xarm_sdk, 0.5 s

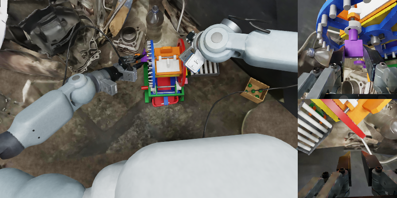R 488 -147 367, 45 1 -89, 60 73 32, 17. L 474 39 279, 49 -74 -46, -67 1 -74, 26. Camera 104 48 1194, 22 -2 -98, -9 -100 0
right.set_servo_cartesian([488.0, -146.9, 366.5, 160.3, 18.9, 133.9])
right.set_gripper_position(145)
left.set_servo_cartesian([473.9, 39.0, 278.9, -121.5, -29.5, -129.8])
left.set_gripper_position(216)

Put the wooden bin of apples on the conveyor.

right.set_servo_cartesian([488.1, -146.9, 366.5, 160.3, 18.9, 133.9])
right.set_gripper_position(152)
left.set_servo_cartesian([474.7, 39.8, 281.5, -143.0, -40.5, -117.4])
left.set_gripper_position(0)
